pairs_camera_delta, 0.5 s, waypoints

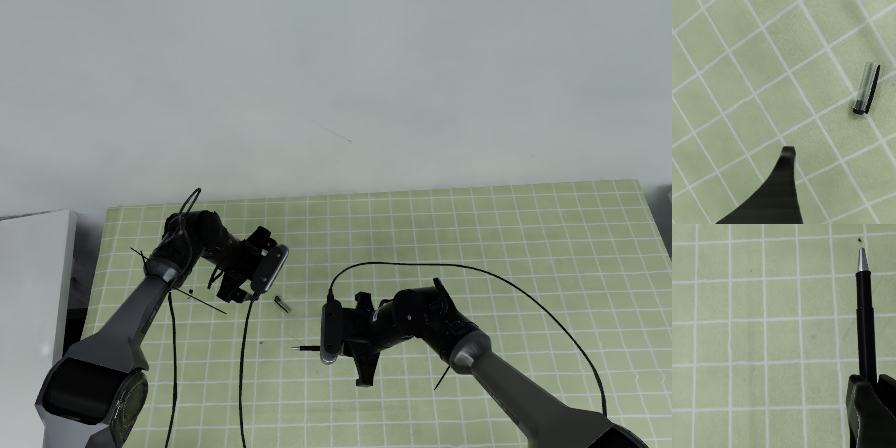R 10 207 769, -46 43 77, 2 -87 50, 7. L -139 100 870, 33 41 85, -49 85 -22, 77. Camera 895, -2 -48 -88

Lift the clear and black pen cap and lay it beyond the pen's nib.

R: position x=+1 y=-3 z=-14 rotation rx=+0.4 ry=-1.7 rz=-2.0 grip=-7 | L: position x=+3 y=+3 z=+3 rotation rx=-1.0 ry=+1.0 rz=+1.8 grip=-1
